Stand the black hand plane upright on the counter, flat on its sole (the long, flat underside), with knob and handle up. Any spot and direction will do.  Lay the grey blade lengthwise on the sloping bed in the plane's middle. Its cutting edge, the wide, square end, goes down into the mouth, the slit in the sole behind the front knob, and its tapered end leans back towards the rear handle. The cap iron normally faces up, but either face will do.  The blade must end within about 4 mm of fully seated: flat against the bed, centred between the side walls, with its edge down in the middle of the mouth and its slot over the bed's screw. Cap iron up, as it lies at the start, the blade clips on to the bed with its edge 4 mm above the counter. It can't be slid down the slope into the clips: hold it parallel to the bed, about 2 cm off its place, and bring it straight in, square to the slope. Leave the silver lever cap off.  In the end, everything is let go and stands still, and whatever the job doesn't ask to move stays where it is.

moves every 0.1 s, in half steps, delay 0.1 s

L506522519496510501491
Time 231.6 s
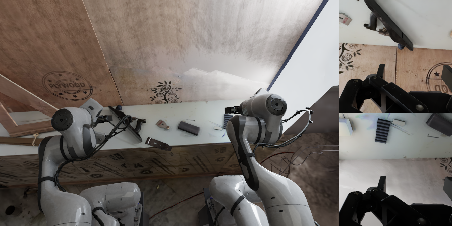C558 R578713382495587549400497496089e572670231 L411712370498587550400503491089e438671221

L513544540493520504491
L518560555491528505493
L523570570489534506500
L525574576487536506500
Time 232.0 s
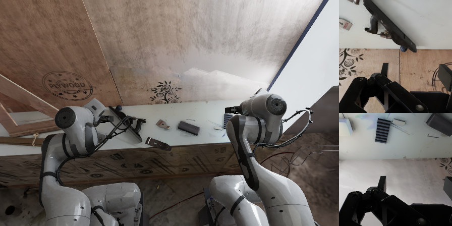C558 R578713382495587549400497496089e572670231 L412716372500588548400501497080e436669224

L523570577487534506500
L521570577487534506500
L518566578488536508500
L516562579488536508500
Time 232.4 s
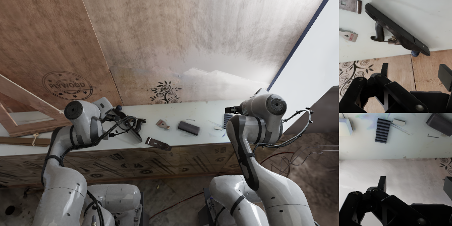C558 R578713382495587549400497496089e572670231 L417729382506590542401499516081e429657237

L516562581488536508500
L517564583488536508500
L516562581488534508500
L517566583488534508500
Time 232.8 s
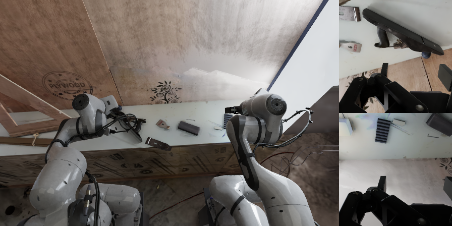C558 R578713382495587549400497496089e572670231 L420739391509593536406497533081e424649253

L518566585488534508500
L519564584489534506500
L519568584489534506500
L519570584489536506500
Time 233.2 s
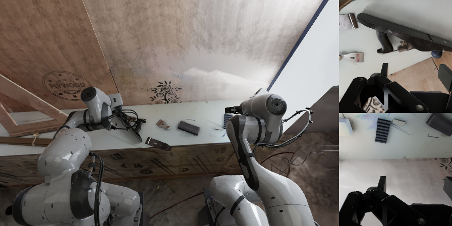C558 R578713382495587549400497496089e572670231 L423748398510595529412495546081e422645269

L516566579490534508500
L515572577488536508500
L514576575488538508500
L513566565490532508500
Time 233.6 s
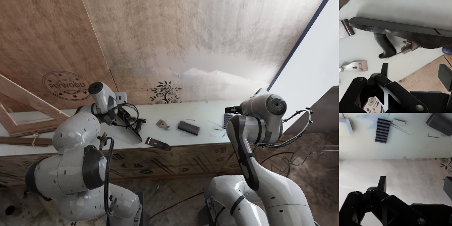C558 R578713382495587549400497496089e572670231 L426759408512597521422496563081e426644289

L511570558490534508500
L508566550490532508500
L508560544489532506500
L505542534491524503500
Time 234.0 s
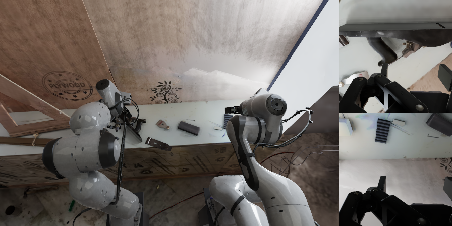C558 R578713382495587549400497496089e572670231 L427770414511598514434496575081e431646304

L508534529492520503500
L511528526492518501500
L513524521494518500500
L515522518494516500500
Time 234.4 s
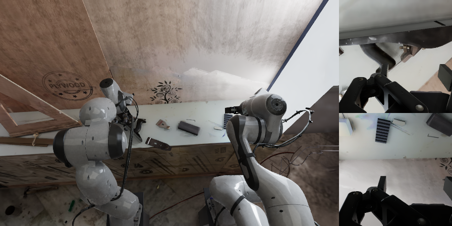C558 R578713382495587549400497496089e572670231 L427776417509599510441497581081e435648312

L512520517494514500500
L511518515494512500500
L511516515495512497500
L511516515495512497500
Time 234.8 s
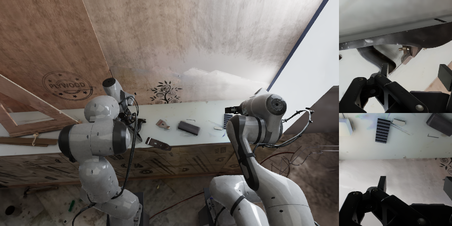C558 R578713382495587549400497496089e572670231 L428780419508599508446498584081e436650316

L511512513495510497500
L510506511495506497500
L508502510497504497500
L506498506
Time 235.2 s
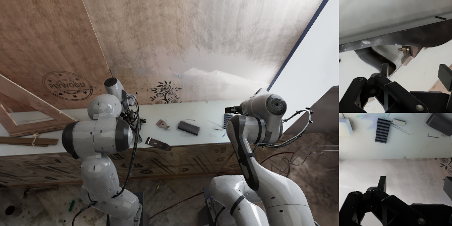C558 R578713382495587549400497496089e572670231 L428782420507600506449499586081e438652319

L506496504
L508494504
L508494504
L508494504
L508494504
L508494504
L506496504
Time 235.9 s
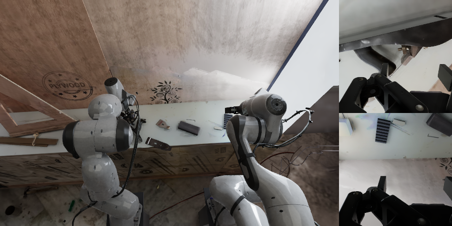C558 R578713382495587549400497496089e572670231 L428782420508600506450499587081e438652319

L503498503
hold
hold
hold
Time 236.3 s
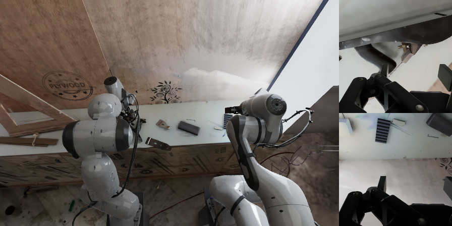C558 R578713382495587549400497496089e572670231 L429782421509599505450500587081e438652320

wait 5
L499522503
L499546504
L497564505
L495572510
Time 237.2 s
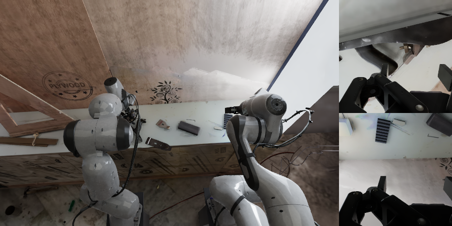C558 R578713382495587549400497496089e572670231 L429783420510599504450501587081e438652321

L496566514
L497556516
L496544514
L495536510
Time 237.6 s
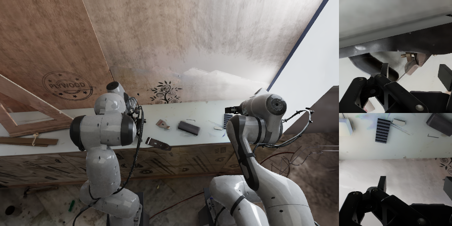C558 R578713382495587549400497496089e572670231 L430794420510599503451503587081e439657327

L484524503
L474514498
L462506494
L454502490
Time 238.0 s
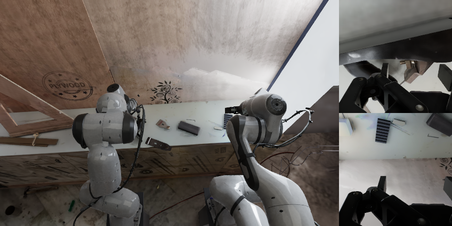C558 R578713382495587549400497496089e572670231 L428798420510599503451503587081e440658330

L449500487
L442500483
L434500478
L426500474503496503500
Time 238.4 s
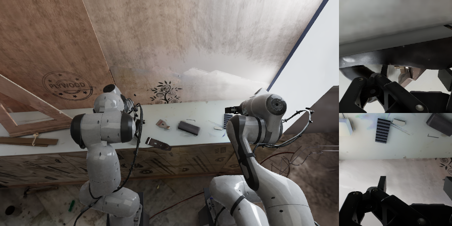C558 R578713382495587549400497496089e572670231 L423798420511599503451502587081e438658330

L422500469503486503500
L422500463503478503500
L427498457503470503500
L430498454502464506500
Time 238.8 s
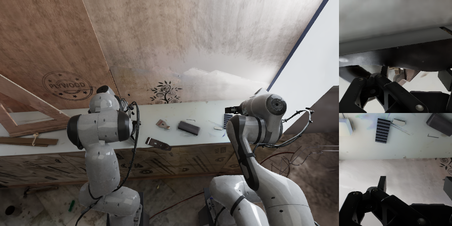C558 R578713382495587549400497496089e572670231 L415799419511599504446503584081e435658330

L439496451502460506500
L448494450502458506500
L458492451503458503500
L467492452503458503500
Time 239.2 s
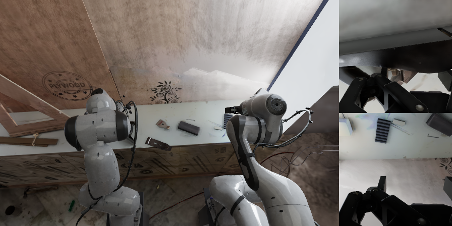C558 R578713382495587549400497496089e572670231 L407799415509599506432502574081e434658330

L473492450501456504500
L477492449501456504500
L481492447501456504500
L485492448501456502500
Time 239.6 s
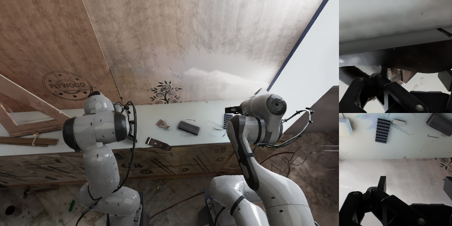C558 R578713382495587549400497496089e572670231 L403799412508599508419502559081e433657328

L489492447501458502500
L491492448501458502500
L494492449501462502500
L496494451503464501500
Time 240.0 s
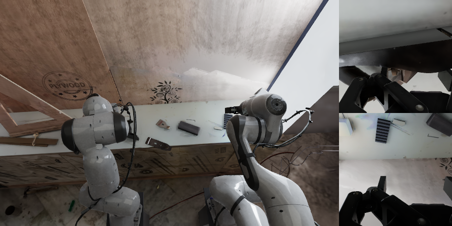C558 R578713382495587549400497496089e572670231 L400799409506599508410502543081e433656326

L500494456503468501500
L503494459503472501500
L508492474501482502500
L514490491501492502500
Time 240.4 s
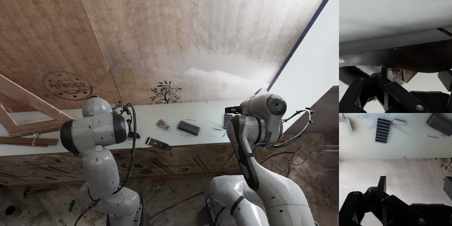C558 R578713382495587549400497496089e572670231 L399799406505599509405501531081e433655325

L516474497501498502500
L515458501
L498440501498498501500
L481424500496496499500
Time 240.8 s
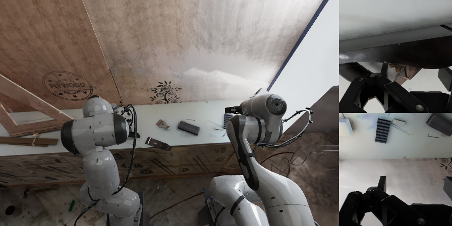C558 R578713382495587549400497496089e572670231 L401798407504599509405501530081e433654324

L451430499488490496500
L428442499481486494500
L414456501477482493500
L401472505473482494500
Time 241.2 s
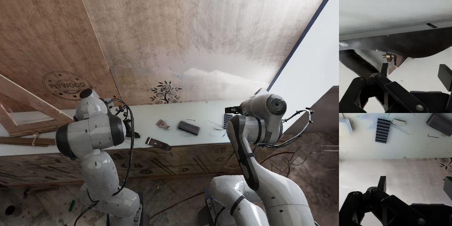C558 R578713382495587549400497496089e572670231 L395789408509600504404507527081e431653322

L393486508471480495500
L394496512470482497500
L415504511475486500500
L427508514477486501500
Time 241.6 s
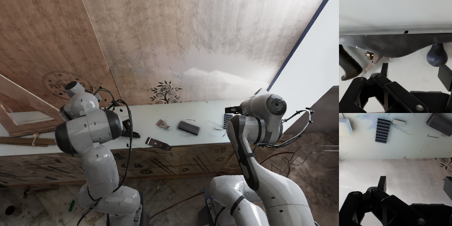C558 R578713382495587549400497496089e572670231 L382785408516599494403517518081e427657327

L437510513479488501500
L443508513482488502500
L449508513484488501500
L458506512488488502500
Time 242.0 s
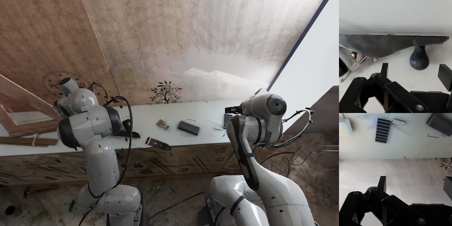C558 R578713382495587549400497496089e572670231 L373786409518597485403520512081e424662335

L466504511490490501500
L472502509492490501500
L473502509492492501500
L475500508492492501500
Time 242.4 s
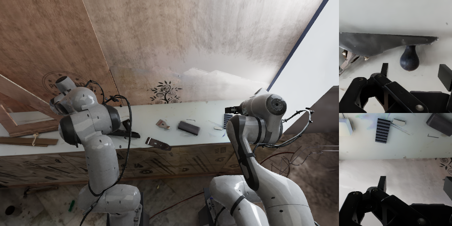C558 R578713382495587549400497496089e572670231 L369787410519596481403521509081e422667339

L475500508492490501500
L479500507494492502500
L485500507495492504500
L491500505497494503500
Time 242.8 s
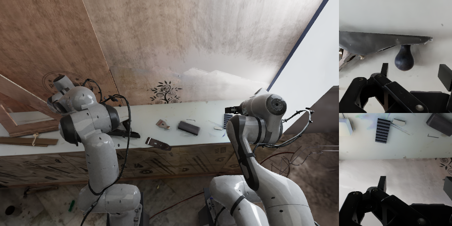C558 R578713382495587549400497496089e572670231 L366787410521595479403523507081e421669342

L495498504497494503500
L497498503499494503500
L495496504499494504500
L494496502499494504500
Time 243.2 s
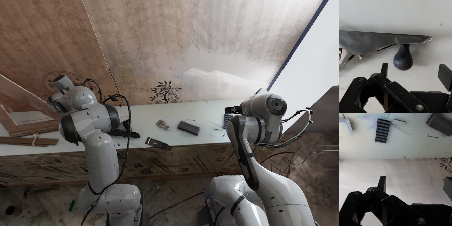C558 R578713382495587549400497496089e572670231 L366787411521595478403523507081e420670342

L494496502499494504500
L494496502499494504500
L494496502499494504500
L494496502499494504500
L496496501499496504500
L496498499
L496498499
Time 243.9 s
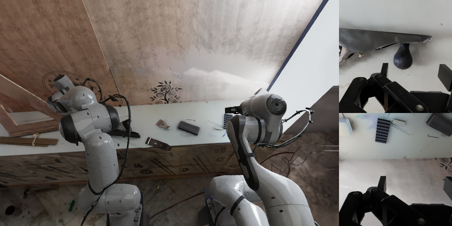C558 R578713382495587549400497496089e572670231 L366787411521595479403522505081e420670342

L496498499
L496498499
L516520503499508503488
L534538508501514502488
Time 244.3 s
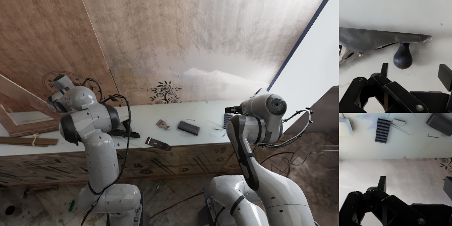C558 R578713382495587549400497496089e572670231 L366787411521595479403522504081e420670342

L536542507501514502489
L526554502499512503500
L513556494499510504500
L501548491501508504500
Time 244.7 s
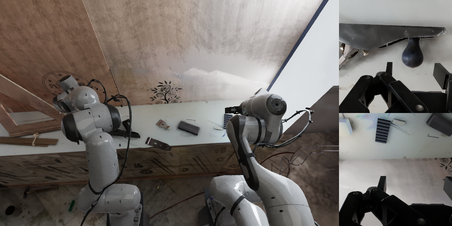C558 R578713382495587549400497496089e572670231 L371792413521595477403523508068e421672344

L501544489501506504500
L500536487503506501500
L503532489503506501500
L503524491504504501500
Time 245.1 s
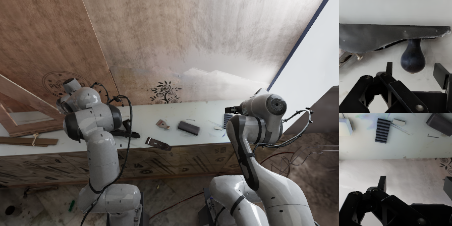C558 R578713382495587549400497496089e572670231 L371798412519595476403522509068e421674346

L503522491
L503522491
L503522489
L504524488504504499500
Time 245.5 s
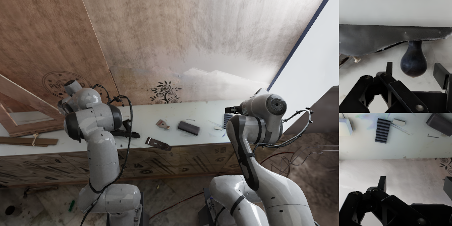C558 R578713382495587549400497496089e572670231 L372801412519595476403522508068e421675346

L503520489504506499500
L501516491504506501500
L500510494504504501500
L501508496
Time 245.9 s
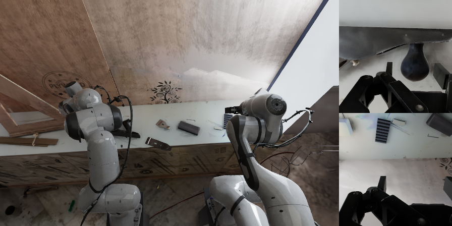C558 R578713382495587549400497496089e572670231 L372803411519595476403522509068e421675347

L501506496
L501506496
L501506496
L501506496
L502504493
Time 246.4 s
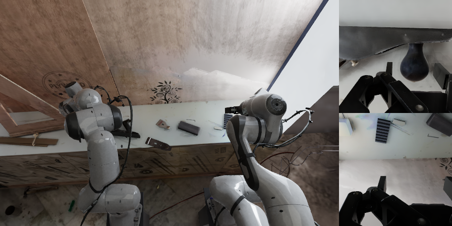C558 R578713382495587549400497496089e572670231 L372803411519595477403521509068e421675347

L503502495
L503498497
L504494499
L504494499
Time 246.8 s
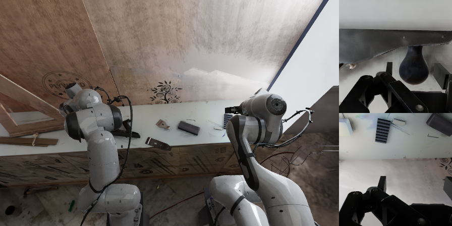C558 R578713382495587549400497496089e572670231 L372805410519596477403521510068e421675347

L504494499
L504494499500502500460
L504494499500502500460
L504494499500502500460
L502494499500502500460
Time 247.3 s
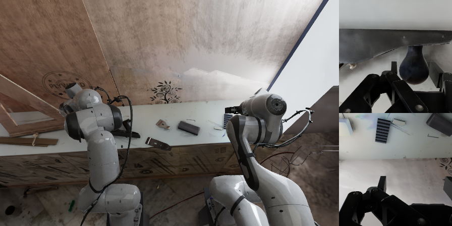C558 R578713382495587549400497496089e572670231 L372805410519596477403521510051e421675347

L502494499500500500460
L501494497500500500460
L501494497500500500460
L501494497500500500460
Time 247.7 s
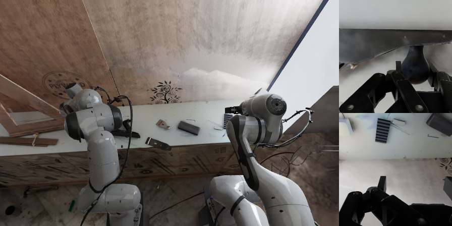C558 R578713382495587549400497496089e572670231 L372805410519596477403522510043e421675347

L501494497
L501494497
L501494497
L501494497
L501480496516500499490
L499464492531502498490
L500452487545502496490
L499442484553502495490
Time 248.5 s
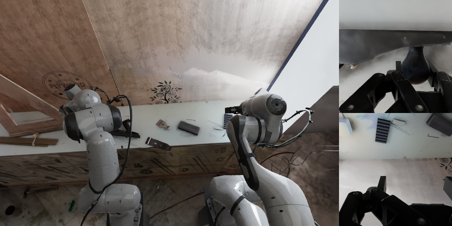C558 R578713382495587549400497496089e572670231 L372804410519596481403521511043e422673345

L499438479557502494490
L498438475557502494490
L500440475557502494490
L500442475558502496490
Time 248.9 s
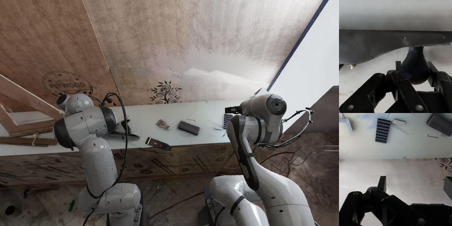C558 R578713382495587549400497496089e572670231 L371801408522597509404520517043e419663334

L501444477558504496490
L501444478558504496490
L501448478558504496490
L500450481558504496490
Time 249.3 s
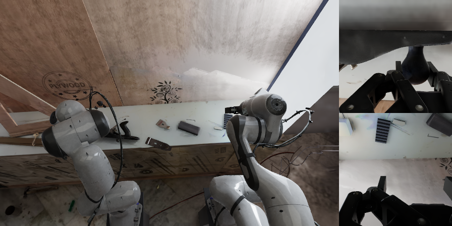C558 R578713382495587549400497496089e572670231 L371798404525590535404518522043e416657325

L500454481558502498490
L499456484560504497490
L499458484560504497490
L498462482560504497490
